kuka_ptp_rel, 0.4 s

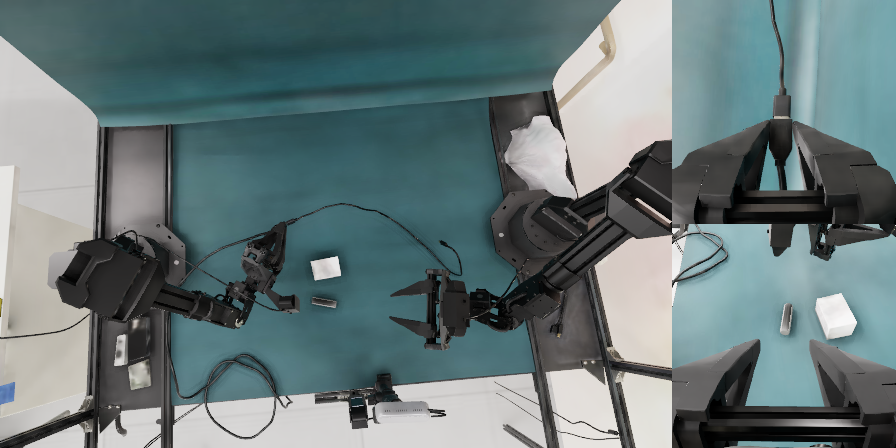R joints 45 -3 49 81 -50 -50, -147 -101 163, 14 91 -39, 99 -14 2, 38. L joints -31 21 49 -89 -85 103, 38 127 118, 84 -54 -7, -12 -6 -99, 16. Camera -154 16 1007, 22 -1 -98, -9 -100 -1

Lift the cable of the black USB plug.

R: PTP_REL {A1 2.07, A2 0.67, A3 -3.86, A4 5.11, A5 -1.14, A6 -4.30}
R: GRIP(38.3)
L: GRIP(0.0)
